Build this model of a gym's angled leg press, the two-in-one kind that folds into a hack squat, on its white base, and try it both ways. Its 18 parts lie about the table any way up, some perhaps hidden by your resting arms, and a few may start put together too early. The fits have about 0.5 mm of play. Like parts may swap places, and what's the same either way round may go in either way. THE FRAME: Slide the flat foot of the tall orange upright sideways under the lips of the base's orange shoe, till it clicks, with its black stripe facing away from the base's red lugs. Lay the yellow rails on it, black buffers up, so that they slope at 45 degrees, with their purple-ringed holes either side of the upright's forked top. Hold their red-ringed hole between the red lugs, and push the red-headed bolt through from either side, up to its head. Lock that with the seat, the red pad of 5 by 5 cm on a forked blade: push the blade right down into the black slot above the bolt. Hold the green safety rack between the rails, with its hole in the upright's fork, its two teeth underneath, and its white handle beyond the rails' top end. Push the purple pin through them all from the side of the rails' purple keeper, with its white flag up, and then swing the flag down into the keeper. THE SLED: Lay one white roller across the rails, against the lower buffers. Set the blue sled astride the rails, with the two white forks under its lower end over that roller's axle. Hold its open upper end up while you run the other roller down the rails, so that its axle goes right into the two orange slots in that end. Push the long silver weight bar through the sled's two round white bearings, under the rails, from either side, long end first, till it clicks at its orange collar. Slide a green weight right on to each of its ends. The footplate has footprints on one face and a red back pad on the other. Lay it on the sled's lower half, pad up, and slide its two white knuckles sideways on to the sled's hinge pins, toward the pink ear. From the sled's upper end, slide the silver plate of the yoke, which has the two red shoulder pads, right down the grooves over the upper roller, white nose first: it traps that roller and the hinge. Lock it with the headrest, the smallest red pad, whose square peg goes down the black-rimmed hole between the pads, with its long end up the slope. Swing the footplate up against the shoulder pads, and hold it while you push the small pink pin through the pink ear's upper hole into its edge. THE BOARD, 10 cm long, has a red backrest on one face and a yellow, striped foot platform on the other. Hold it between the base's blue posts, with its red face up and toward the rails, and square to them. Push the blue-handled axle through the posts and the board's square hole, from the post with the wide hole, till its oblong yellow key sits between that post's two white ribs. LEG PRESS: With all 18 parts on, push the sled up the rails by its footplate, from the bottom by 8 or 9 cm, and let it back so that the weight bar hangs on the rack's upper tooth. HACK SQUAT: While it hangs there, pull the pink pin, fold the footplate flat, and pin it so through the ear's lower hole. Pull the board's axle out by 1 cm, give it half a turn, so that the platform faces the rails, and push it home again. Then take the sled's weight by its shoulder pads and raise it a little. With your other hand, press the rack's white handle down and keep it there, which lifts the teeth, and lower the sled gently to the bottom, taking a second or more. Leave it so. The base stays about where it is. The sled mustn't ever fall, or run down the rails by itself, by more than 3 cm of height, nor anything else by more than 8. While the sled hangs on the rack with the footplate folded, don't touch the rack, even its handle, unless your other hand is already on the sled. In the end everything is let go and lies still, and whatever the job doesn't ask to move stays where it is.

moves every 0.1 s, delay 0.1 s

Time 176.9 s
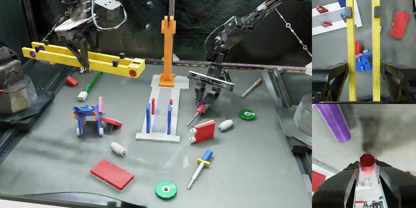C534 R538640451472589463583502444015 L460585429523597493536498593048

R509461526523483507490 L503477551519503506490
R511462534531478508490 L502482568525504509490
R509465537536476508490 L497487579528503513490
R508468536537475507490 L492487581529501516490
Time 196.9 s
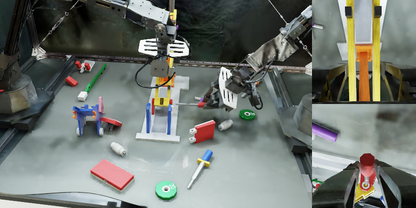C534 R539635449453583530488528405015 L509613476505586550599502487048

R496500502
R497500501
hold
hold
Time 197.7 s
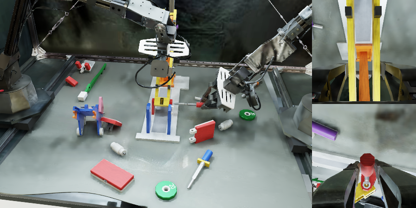C534 R538635449452582530487528405015 L509613476505586550599502487048

R498500501
R498500501
R498500501
R498500501
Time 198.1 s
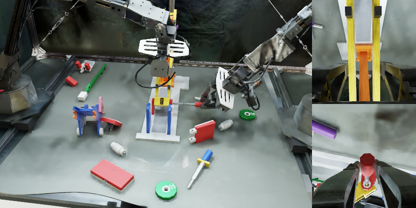C534 R537635450452582530487528405015 L509613476505586550599502487048

R498500501
R498500501
R497500500
R498500500
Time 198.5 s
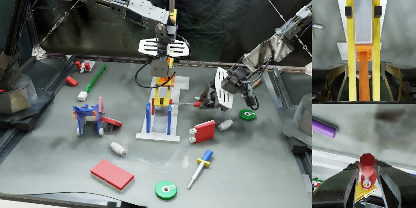C534 R536635450452582530487527405015 L509613476505586550599502487048

R498500500
R497501501
R495501501
R495500501
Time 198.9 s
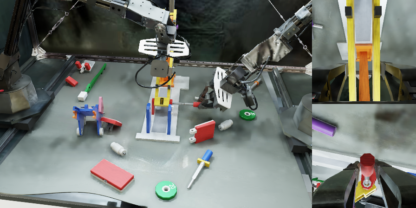C534 R535635450452582530487527405016 L509613476505586550599502487048

R496500501
R497500501
R496500501
R495500501
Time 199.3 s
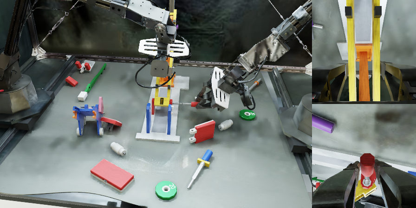C534 R533635450452582530487527405016 L509613476505586550599502487048

R496500501
R496501500
R495500501
R495500501
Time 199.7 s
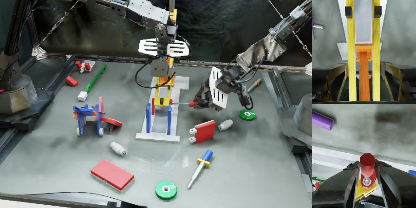C534 R532635450452582530487527405016 L509613476505586550599502487048

R496500501
R496500501
R496500500
R495500501
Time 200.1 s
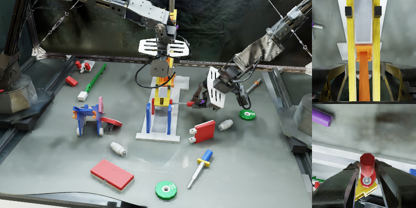C534 R530635450452582530487527405016 L509613476505586550599502487048

R496500501
R496500501
R495499501
R495499501
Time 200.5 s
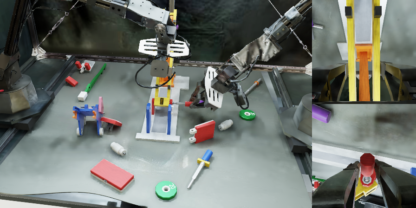C534 R529635451452582530487527405016 L509613476505586550599502487048

R497500501
R496500501
R495499501
R495500501
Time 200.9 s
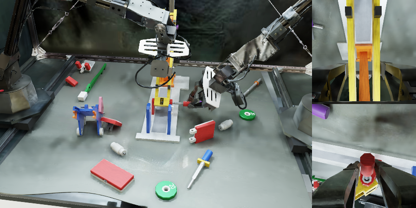C534 R527635451452582530487527405016 L509613476505586550599502487048

R496499501
R497500501
R495500500
R495500501
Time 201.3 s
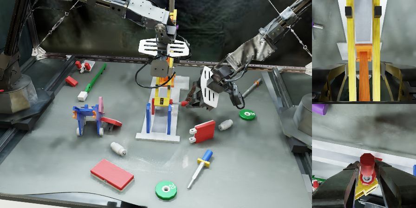C534 R525635451452582530487527405016 L509613476505586550599502487048

R496499501
R500500500
hold
R501500500
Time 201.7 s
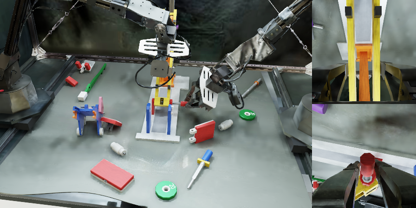C534 R525635451453583531487528405016 L509613476505586550599502487048

R502500499
R503500499
R503499499
R503499499
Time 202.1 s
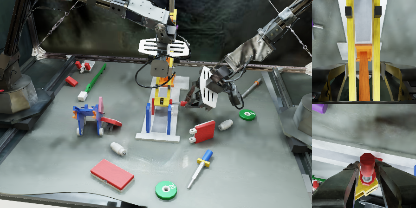C534 R525635451453582531487528405016 L509613476505586550599502487048

R503500499
R503500499
R503500499
R503500499
R498500500
R496500500
R495499500
R495500500
R495500500
